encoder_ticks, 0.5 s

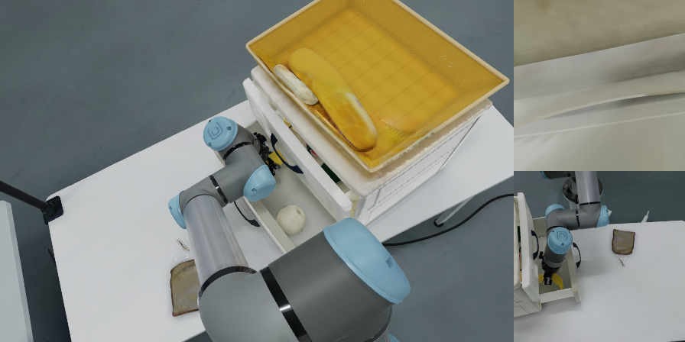R joints 124 -112 -107 -49 69 -261, 599 127 78, 21 -28 -94, -91 -42 -8, 37. Camera 149 0 1053, 39 16 -91, 6 -99 -15
3453,769,830,1488,2839,-918,37

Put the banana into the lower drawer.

3459,741,808,1531,2803,-912,0
